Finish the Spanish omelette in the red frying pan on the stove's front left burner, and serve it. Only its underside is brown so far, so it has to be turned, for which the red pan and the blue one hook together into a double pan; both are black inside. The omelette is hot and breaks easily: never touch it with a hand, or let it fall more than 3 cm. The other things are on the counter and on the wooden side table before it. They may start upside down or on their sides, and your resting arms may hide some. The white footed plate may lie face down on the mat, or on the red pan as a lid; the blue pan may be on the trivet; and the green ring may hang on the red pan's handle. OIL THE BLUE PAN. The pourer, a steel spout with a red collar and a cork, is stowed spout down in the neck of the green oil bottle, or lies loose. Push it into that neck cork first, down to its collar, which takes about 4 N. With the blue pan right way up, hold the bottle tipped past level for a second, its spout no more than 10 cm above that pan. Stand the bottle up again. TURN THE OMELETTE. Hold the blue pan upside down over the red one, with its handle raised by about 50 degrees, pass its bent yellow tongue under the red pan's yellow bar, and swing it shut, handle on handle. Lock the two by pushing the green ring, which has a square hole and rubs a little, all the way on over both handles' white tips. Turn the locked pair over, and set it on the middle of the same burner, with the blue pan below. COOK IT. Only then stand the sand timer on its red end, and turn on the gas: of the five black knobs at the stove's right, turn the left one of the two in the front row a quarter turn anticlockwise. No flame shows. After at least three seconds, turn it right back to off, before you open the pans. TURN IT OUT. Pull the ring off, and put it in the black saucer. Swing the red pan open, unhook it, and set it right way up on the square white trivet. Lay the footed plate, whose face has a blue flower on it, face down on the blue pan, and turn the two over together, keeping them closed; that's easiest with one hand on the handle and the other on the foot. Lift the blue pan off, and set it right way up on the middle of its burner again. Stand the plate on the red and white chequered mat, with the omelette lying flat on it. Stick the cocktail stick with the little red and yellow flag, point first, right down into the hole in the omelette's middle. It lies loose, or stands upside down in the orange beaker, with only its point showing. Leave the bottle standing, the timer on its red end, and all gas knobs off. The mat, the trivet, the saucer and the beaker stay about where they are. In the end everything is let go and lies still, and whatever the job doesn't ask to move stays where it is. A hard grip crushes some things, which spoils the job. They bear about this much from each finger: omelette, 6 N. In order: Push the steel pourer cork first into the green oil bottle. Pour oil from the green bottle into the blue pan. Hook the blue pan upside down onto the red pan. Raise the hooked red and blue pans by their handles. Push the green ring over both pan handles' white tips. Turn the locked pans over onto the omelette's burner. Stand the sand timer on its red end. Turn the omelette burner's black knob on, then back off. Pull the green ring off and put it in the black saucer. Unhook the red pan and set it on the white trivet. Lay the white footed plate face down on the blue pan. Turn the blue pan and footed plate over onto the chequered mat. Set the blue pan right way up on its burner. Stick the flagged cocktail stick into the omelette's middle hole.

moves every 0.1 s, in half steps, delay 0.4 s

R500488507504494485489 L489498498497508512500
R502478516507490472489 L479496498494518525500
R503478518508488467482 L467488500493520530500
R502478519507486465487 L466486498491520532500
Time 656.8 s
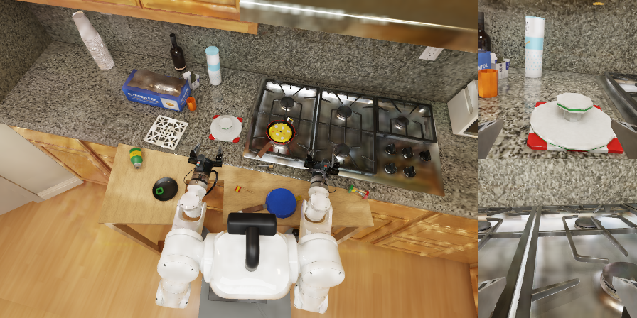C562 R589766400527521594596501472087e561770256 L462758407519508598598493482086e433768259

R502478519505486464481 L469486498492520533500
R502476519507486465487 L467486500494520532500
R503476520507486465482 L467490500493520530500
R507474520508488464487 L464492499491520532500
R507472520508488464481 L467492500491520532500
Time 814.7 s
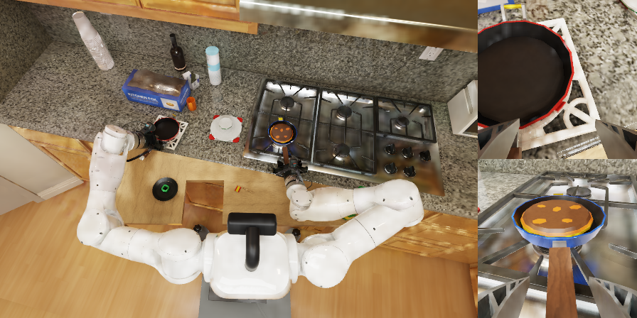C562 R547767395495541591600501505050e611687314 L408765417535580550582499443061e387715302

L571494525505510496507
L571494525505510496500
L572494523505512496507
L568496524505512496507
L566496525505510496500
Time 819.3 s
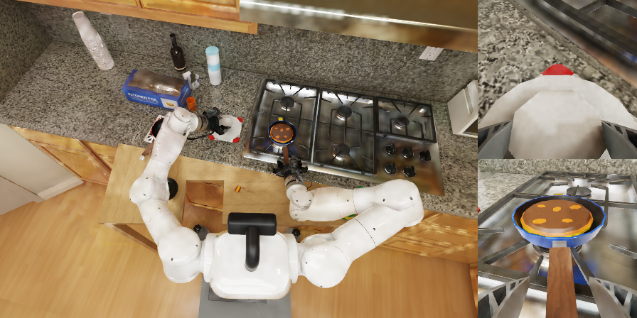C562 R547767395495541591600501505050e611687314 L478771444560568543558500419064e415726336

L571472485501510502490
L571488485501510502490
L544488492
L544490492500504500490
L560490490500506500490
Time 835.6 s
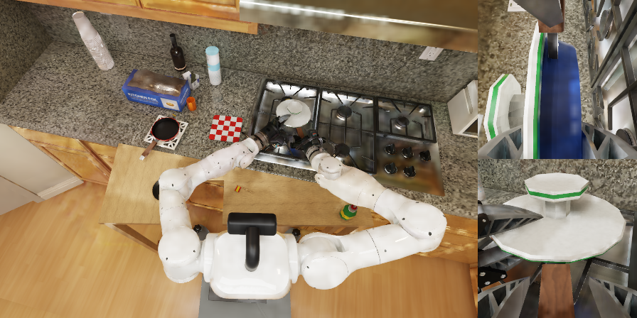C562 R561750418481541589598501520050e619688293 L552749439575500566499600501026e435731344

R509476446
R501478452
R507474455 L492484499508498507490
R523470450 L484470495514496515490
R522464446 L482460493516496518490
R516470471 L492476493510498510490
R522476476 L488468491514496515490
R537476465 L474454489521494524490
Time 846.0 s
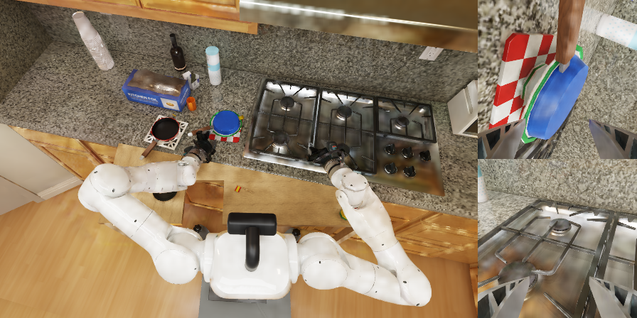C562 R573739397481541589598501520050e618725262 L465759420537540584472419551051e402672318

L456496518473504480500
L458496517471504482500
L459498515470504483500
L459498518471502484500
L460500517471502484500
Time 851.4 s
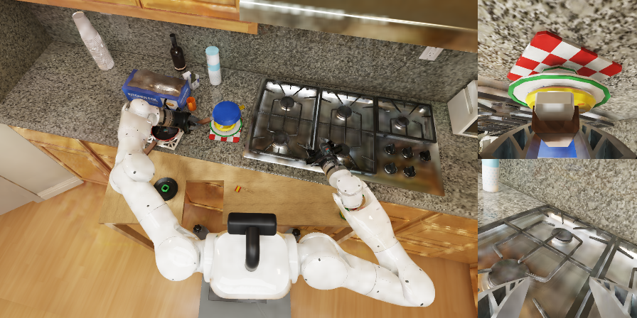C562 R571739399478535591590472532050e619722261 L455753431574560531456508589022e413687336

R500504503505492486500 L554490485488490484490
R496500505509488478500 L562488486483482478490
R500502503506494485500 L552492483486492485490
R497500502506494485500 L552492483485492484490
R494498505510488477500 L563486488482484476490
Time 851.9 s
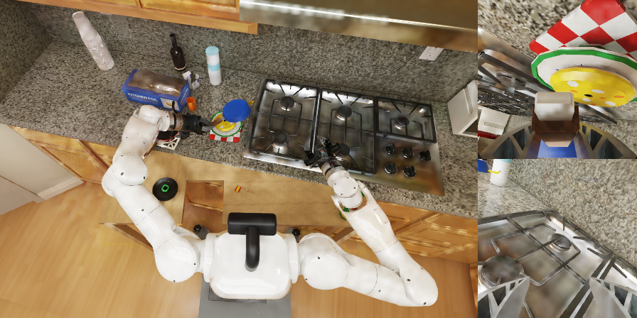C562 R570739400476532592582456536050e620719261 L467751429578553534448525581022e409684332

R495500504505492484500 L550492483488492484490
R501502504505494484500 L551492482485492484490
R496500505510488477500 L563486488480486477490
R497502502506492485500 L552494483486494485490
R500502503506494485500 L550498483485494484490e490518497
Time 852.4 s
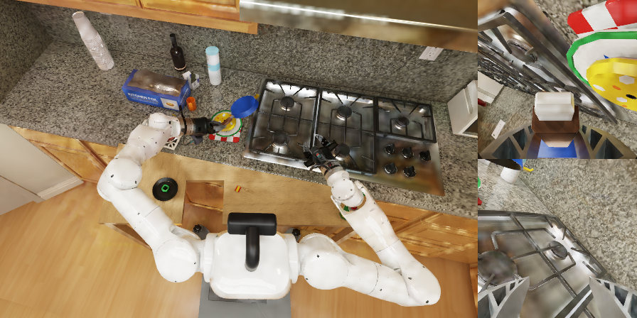C562 R568738401474530592571441539050e620717261 L480749425582545536445544571022e406684330

R496498505510490477500 L561492485479486476490e489522498
R498502504506492485500 L551496482485494484490
R498502504506492485500 L553494481485496484490
R496500505509490478500 L562490486479488476490
R498500504505492484500 L551496482485494484490
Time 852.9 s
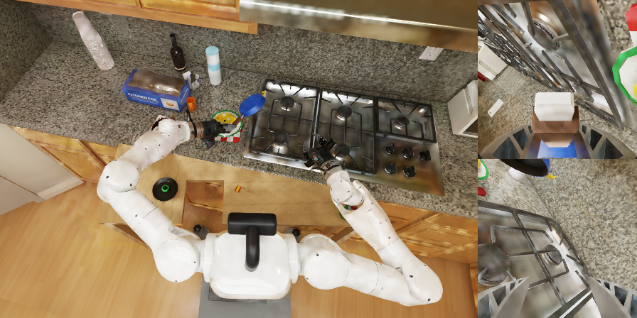C562 R567738402471527592555426539050e621716262 L493747424585535540447564555022e405686329

R498500504505492484500 L550498480485496484490
R496500505509490478500 L562490486479492476490
R498502504506492485500 L551498482485498484490
R498500504506492485500 L550496483485496484490
R496498505510490477500 L562490486479492476490
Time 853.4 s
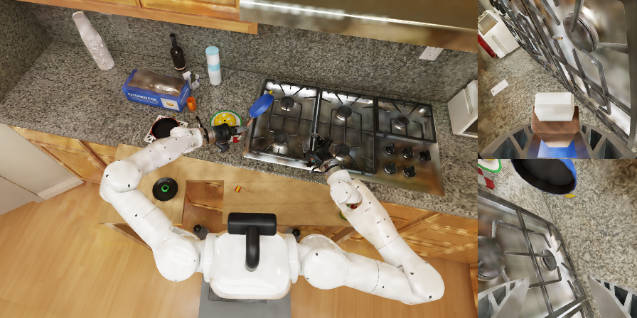C562 R566738403468526591540416538050e621714263 L505745421586527543455579542022e405689331

R498500504506494485500 L553496478485498484490e506524511
R498502504506492485500 L548496481484498482490e504528509
R496500505510488477500 L559490486478494474490
R501502504505494484500 L551496482485498484490
R498500504505494484500 L550494483485498484490
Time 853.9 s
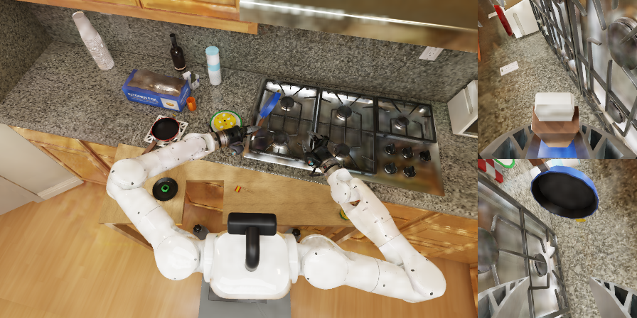C562 R564737404465524590523409534050e622712265 L519743417588519543468591527022e408692334

R495498506510490477500 L560488487478494474490
R498500504506492485500 L550494480486500481490
R500500503506492485500 L547496483486500481490
R496500505509490478500 L558490487479498476490
R498500504506494485500 L550494483485500484490
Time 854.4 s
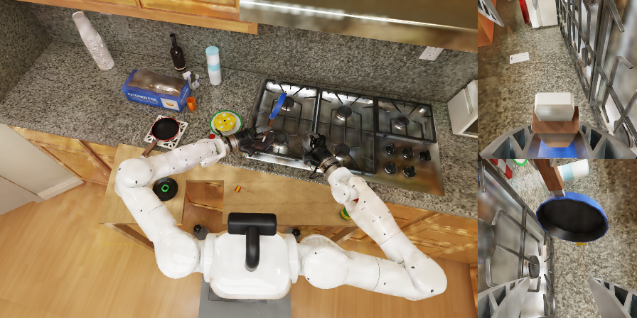C562 R563737405461524589503404527050e622711266 L531741415588509546486599509022e411698337

R500500503504494489500 L537494490489498486490e514532509
R500500503504494489500 L538492491487498482490e517536510
R501500504504496489500 L542496486485500484490
R500500503503496490500 L530494493490500487490
R500500503502498493500 L516494495494500492490
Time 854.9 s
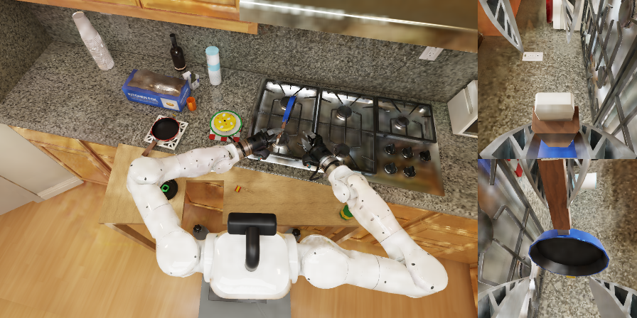C562 R561737405457524587489403521050e622710268 L542739413588501547501600497022e417704341

L513496498495500494490
L516496495495500494490
L518496494494500492490
L516496495494500492490
L516496495495500494490
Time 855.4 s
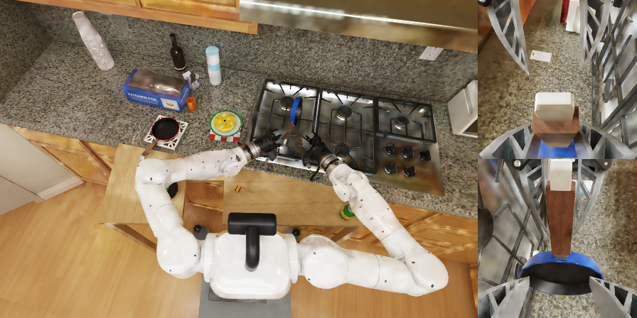C562 R561736406457525587482403518050e623709269 L549739411588496547511599488022e421709343

L515496496495500494490
L512496499496500495490
L506498498
hold
hold
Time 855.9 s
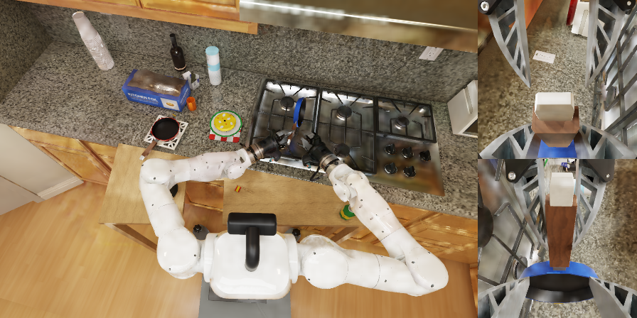C562 R561737406457525587482403518050e623709269 L553738410588493548516597483022e423711344

hold
R493504520
R486508538497498500500
R488510534
R494506529
R491508524
R493506520
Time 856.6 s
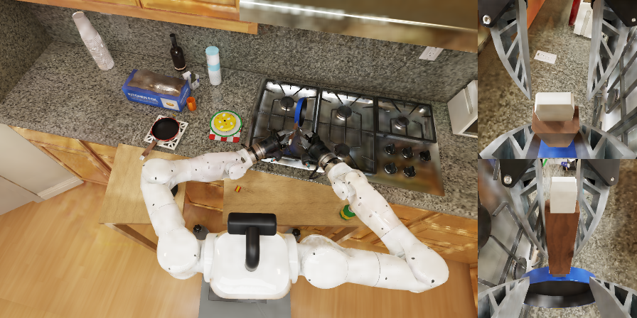C562 R559738410456526586481404519050e623706273 L553738410588493548517597483022e423711344

R495506516
R498504511
R497504510
R497504512
R495504514
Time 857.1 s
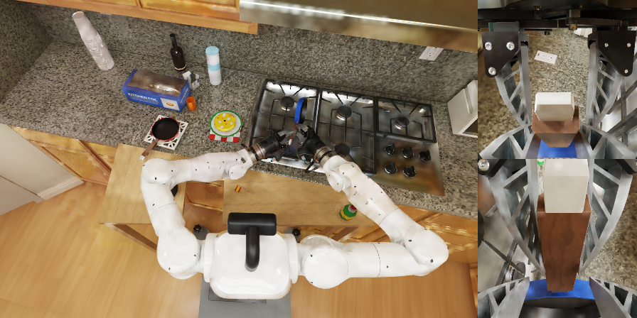C562 R557739416456526586481404519050e623701283 L553738409588493548517597483022e423712344

R497504512
R498502507498500501460
R501502502498500501460
R500500500500500500464
R499502498499500498479
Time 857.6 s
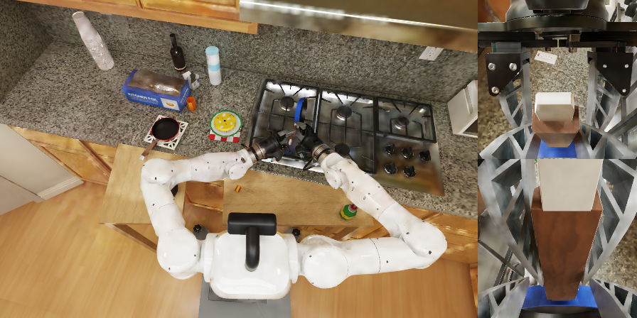C562 R556740419456526586481404519050e623699287 L554738409588493548517597483022e423712344

R499502498499500498479
R499502498500500500479
hold
hold
hold
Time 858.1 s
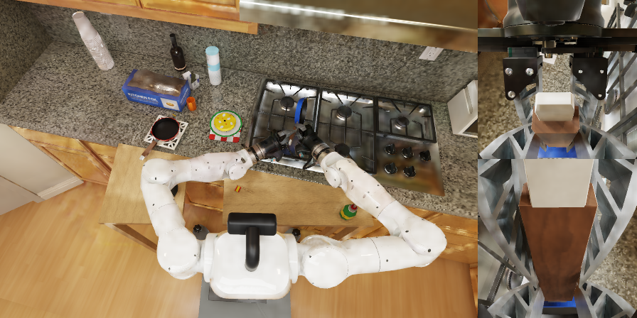C562 R556740419456526586481404519022e622698288 L554738409588493548517597482022e423712344

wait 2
L500498500502500499529
L500498500502500499529
L500502500500500500522
R501492502 L500506500498500501505
R501492502 L500506500
R500492503
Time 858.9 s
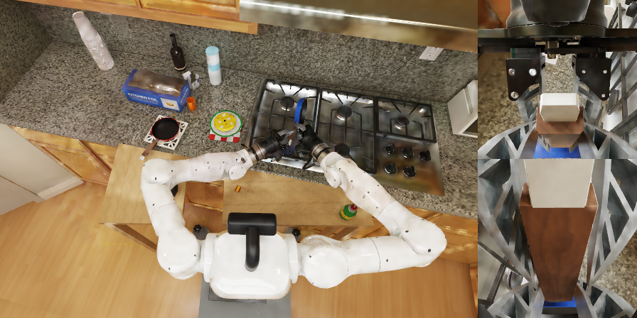C562 R556741419456527586481404520022e622698288 L554737409588492548518597484044e423712344

R500494503
hold
hold
hold
hold
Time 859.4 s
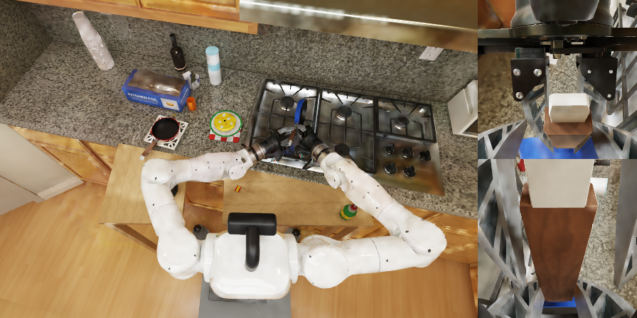C562 R556740419456526586481404519022e622698288 L554738409588492548518597483048e423712344

R499506496499496488490 L473504488
R497514492498490477490 L447504472
R498512494500492480490 L454504472
R500512497500492480490 L460504467494502505500
R498516494498490477490 L450512463486504508500
R498514494498492477490 L450510463486504508500
R497516492500490473490 L459516461480506513496
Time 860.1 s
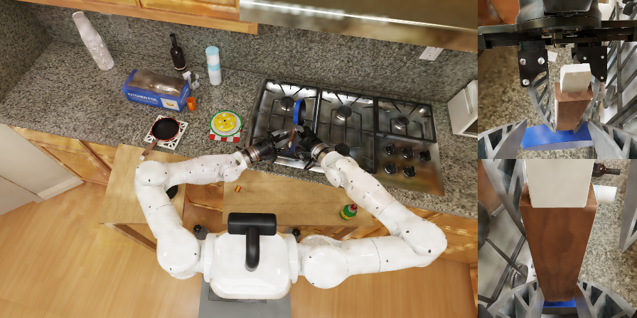C562 R555741418455531584470407518022e622698288 L546739406587493548518597483048e416710340

R494520489500484467490 L460522463470508517500e452478456
R493522488498484464490 L459520465469508518494e455478456
R496522491498486464490 L461516464470506517495
R494520492499486466490 L461516464472506519494
R493522488499486466490 L461520464470508520500
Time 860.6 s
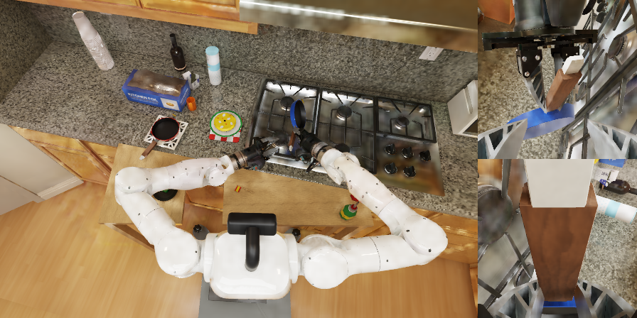C562 R554746416456543579446417514022e622696289 L533746398589513544505593463046e404705332

R493522488498484464490 L458520467470508520495
R490522487498484464490 L457520469472506519500
R494522489499486466490 L457522469472506519494
R493524488499486466490 L454524472470506520495
R493524488498484464490 L454524475470506520494
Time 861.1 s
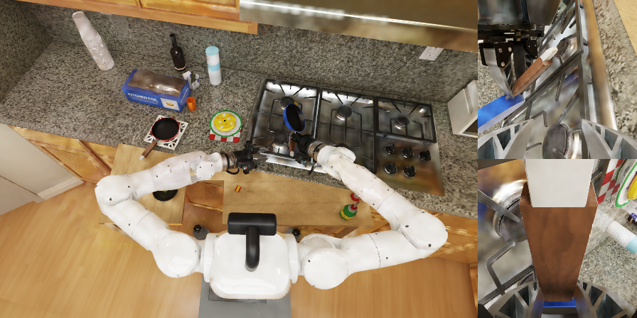C562 R553751414462557573420440506022e620692293 L522753388586540530486577438038e397699323

R492522486498484464490 L452524476470506520500
R493522488499486466490 L454524475470506520495e504498505
R493522488499484466490 L454524475470504520500e506500508
R493524488498484464490 L458524474469504518500
R494526489498486467490 L459524475472506519500
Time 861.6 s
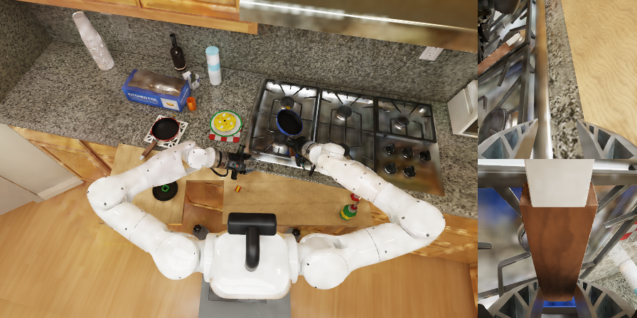C562 R552756411473568568405469494022e617685300 L511760378579561509469551420029e395695321

R496518491498492481490 L473514490484502512500
R501524494500496490490 L477512492487500510500
R501532494500498493490 L476514485483502510500
R498534494498498494490 L476512488483504510500
R499528496 L480510493487502510500
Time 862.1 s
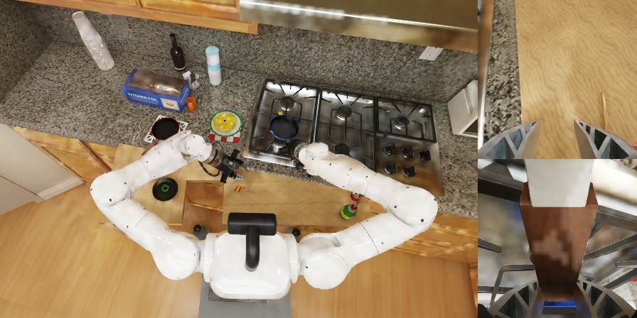C562 R550761409485575565402495482022e613680307 L501766371568573489459524412027e398694324

R502516499500500497490 L488506497494500505500
R502512499 L492506496495500504500
R503512500 L490506493494502505500
R502514499 L487508492492502506500
R502514499 L488508494494500505500
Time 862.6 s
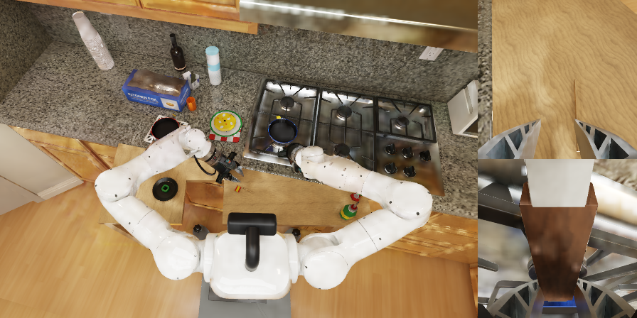C562 R550767408487576564402500481022e611679310 L496769368562575478456510411027e400693326

R503512500 L488508494492500503500
R503510500 L491506494492500503500
R503506500 L496504498
R503504500
R503504500
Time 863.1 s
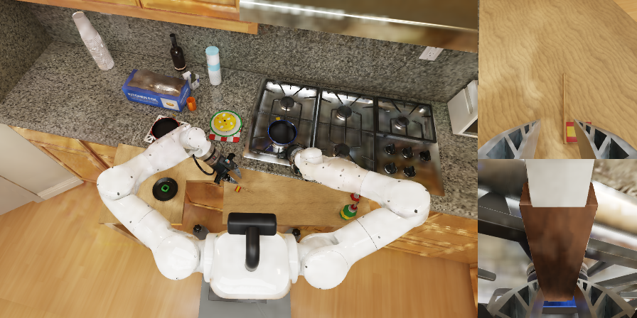C562 R550769408487575564402500481022e611680311 L493770366559576472454503411027e401693327

R503504500
R503504500
R502502499
R502502499
hold
hold
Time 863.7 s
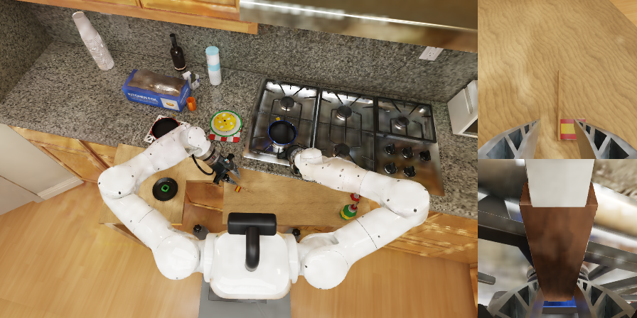C562 R550770409487575565402500481022e610680311 L493771366558576471454501411027e402694328

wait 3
R502502499499500498529 L514526495500502500500
R502502499499500498529 L528550487500504500500
R500500500500500500523 L520544483
R498496501501500502505 L515532486
R498496501 L520530490
R497496502 L516528485
R497496502 L512520489
R502476483 L505514494
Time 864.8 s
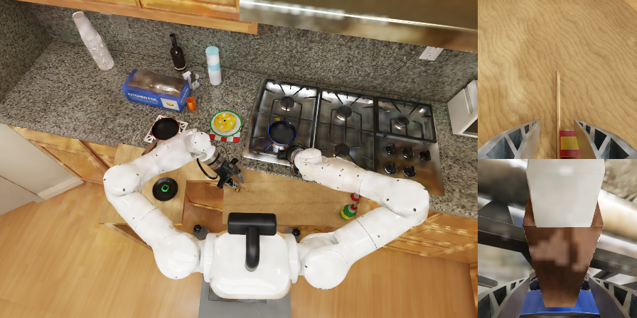C562 R550771408488576564402500481050e611680311 L497779364558576471453501412027e404695331

R507456465 L502514493
R503470470 L500514493
R499474478 L497514492500502503492
R503470478 L497514492500502503492
R501468482 L498514494500502503485
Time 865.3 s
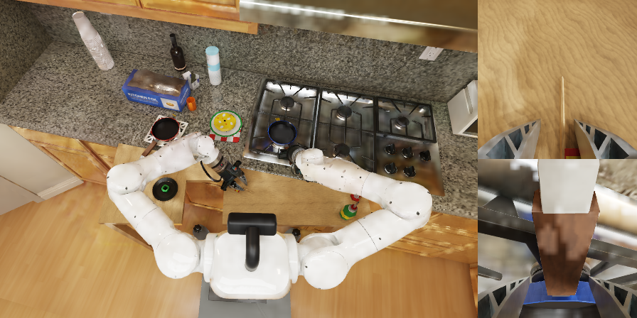C562 R551765405488575565402500481050e612680307 L500781363558576471453502412027e405697332

R501476484 L495514496500500503487
R500484487 L493512498500500503489
R500486490 L492510499500500503492
R501488492 L493508500500500503495
R500486493 L494508502
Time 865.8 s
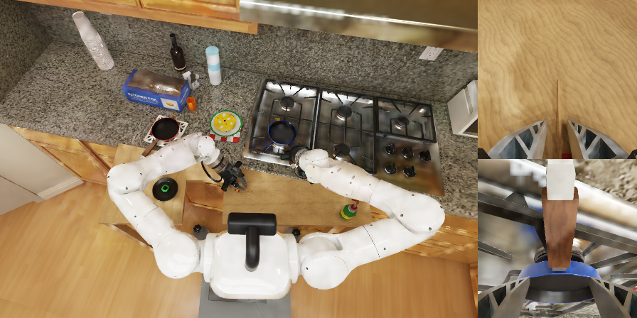C562 R552758401488575565402500481050e615680300 L501781362558576470452501412009e405697332

R500486493 L494508502
R500486493 L494508502
R500488493 L494508502
R499492496 L492508503
R500496497 L494508502
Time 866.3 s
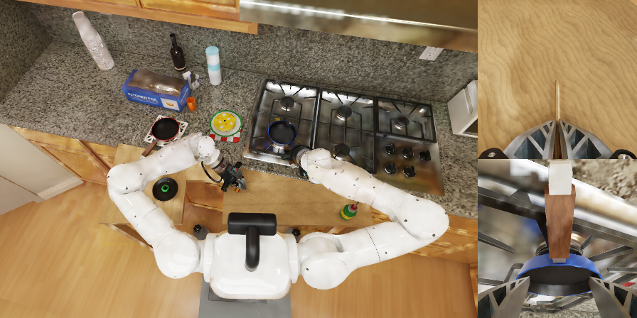C562 R552755399488575565402500481050e616680298 L501781361558576469452501412003e405697332

L494508502
L492508503
L494508502
L494508502
L494508502
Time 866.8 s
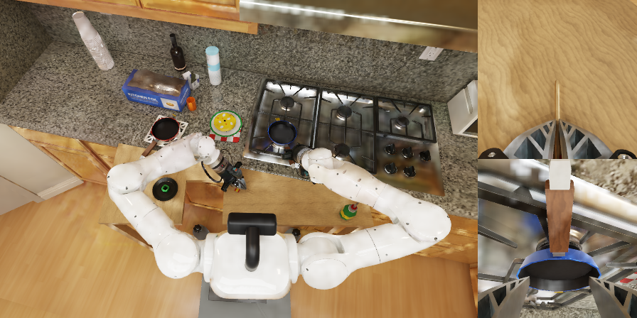C562 R552753399488575565402500481050e617680296 L501781361558576469452501412003e405696332

L494508502
L494508502
L494508502
L494508502
L492508503
L494508502
L494508502
L494508502
L494508502
L494474502
L494440502
L495422524511506504498
L491426542520512510498
L486446558526514515498
L483466568530516517498
L481474569532518519498e525478514
L483474568532518519498e524478512
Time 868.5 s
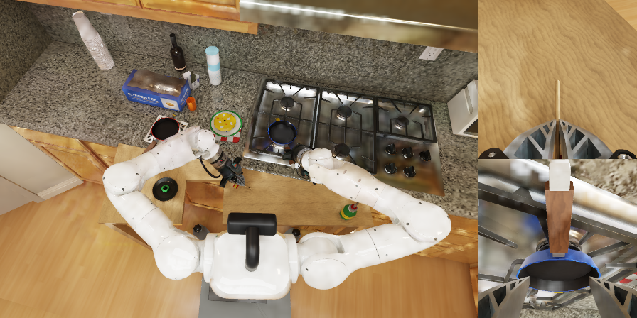C562 R552753398488575564402500481050e617680296 L498769365553580471449503414003e406691331

L487472567532518516498
L483472568530518517498
L482472566530518517498
L482474566530516517498
L482478566529516518498
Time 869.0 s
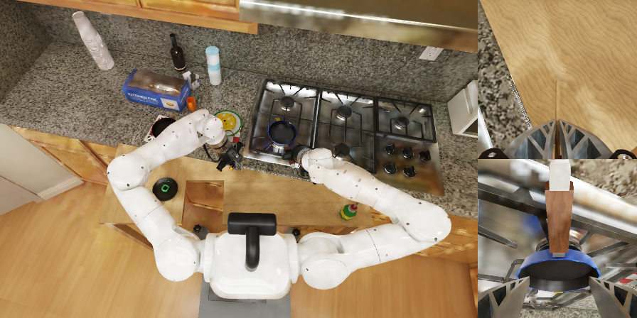C562 R552753398488575564402500481050e617680296 L494763381534593489434516427003e412683334

L482478566529518518498
L482478566530518517498
L483480565530518517498
L484482562530518520498
L484484562530518520498
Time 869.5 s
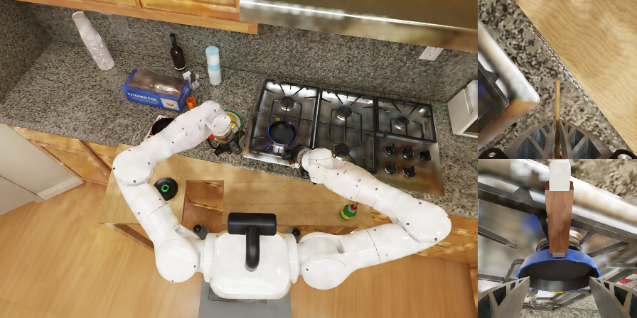C562 R552753398488575564402500481050e617680296 L489757398518598511420521444003e418677336

L483486560529518518498
L483490560529518518498
L484492559529518518498
L485494556529518518498
L484496559529518518498
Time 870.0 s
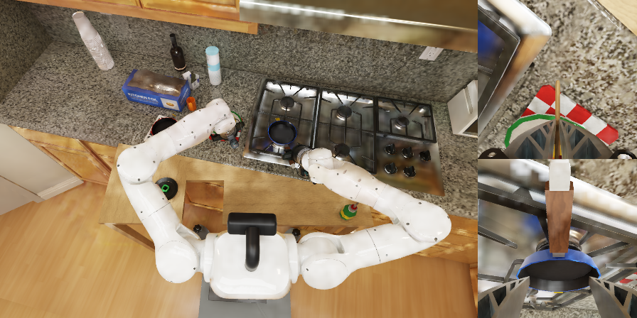C562 R552753398488575564402500481050e617680296 L484753416505593536409519464003e422674336

L485498556526516518498
L490502533516510511498
L492504523512508509498
L493500530514510509498
L492504529513510510498e496514505
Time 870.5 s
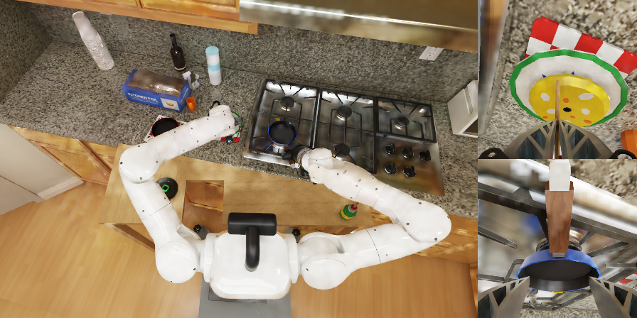C562 R552753398488575564402500481050e617680296 L480750432498580560402510484003e423673337

L492504523510508507498e496514505
L497504512505504504498
L497502510505502504498
L497500512506504505498
L495502514506504505498
